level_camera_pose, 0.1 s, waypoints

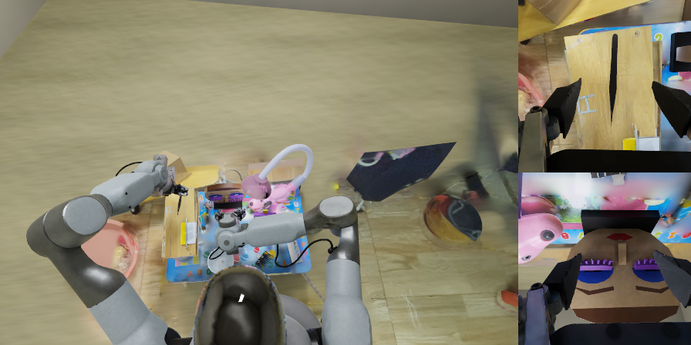R -139 1177 450, -10 78 62, -99 -2 -14, 71. L -358 1120 494, -1 98 19, 100 1 -2, 70. Camera 1288, -1 88 47, 100 1 0
R465794363490578562401498486071 L411780373499598519600501498070

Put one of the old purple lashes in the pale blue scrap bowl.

R471790369494573568400500491070 L411780373500598519600501499071
